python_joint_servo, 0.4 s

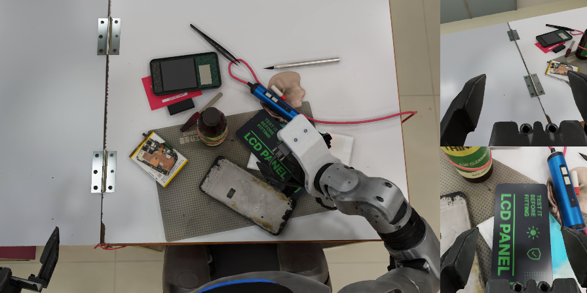R joints -14 -39 4 -39 67 75 -15, 268 -102 49, 60 43 -67, 57 -82 -2, 84. L joints 15 48 87 -42 -33 80 -78, 176 281 205, 90 -34 -26, -36 -93 0, 84. Camera 88 27 905, 22 -3 -97, -14 -99 0
right.servo_j([-0.236, -0.683, 0.072, -0.689, 1.176, 1.317, -0.263])
right.gripper.move(0.084)
left.servo_j([0.260, 0.842, 1.513, -0.740, -0.575, 1.390, -1.362])
left.gripper.move(0.084)

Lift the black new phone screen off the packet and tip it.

right.servo_j([-0.162, -0.697, 0.215, -0.636, 0.961, 1.145, -0.166])
